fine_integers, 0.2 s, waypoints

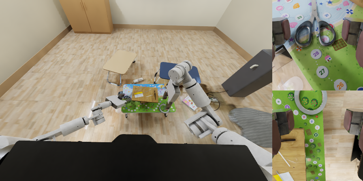R 500 -289 175, 0 0 -100, -100 7 0, 101. L 649 96 28, 63 -46 -63, -60 -80 -1, 102. Base. Camera 65 -3 962, 59 0 -80, 2 -100 2
50021,-28868,17483,21398,-22959,-28,10100,64857,9565,2756,24864,-8334,11961,10200,0,0,0

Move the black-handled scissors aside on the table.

50020,-28868,17482,21394,-22954,-26,10100,65005,9582,2716,24864,-8334,11961,10200,-4,1,5
